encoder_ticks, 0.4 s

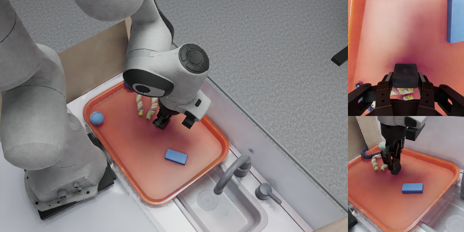R joints -17 -2 18 -170 37 157 -19, 271 12 48, -12 22 -97, -87 -49 0, 40. Camera 74 -398 845, 25 43 -87, 87 -49 0
1852,2029,2256,113,2471,3836,1829,40

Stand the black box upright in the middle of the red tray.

1850,2027,2252,115,2468,3827,1833,66
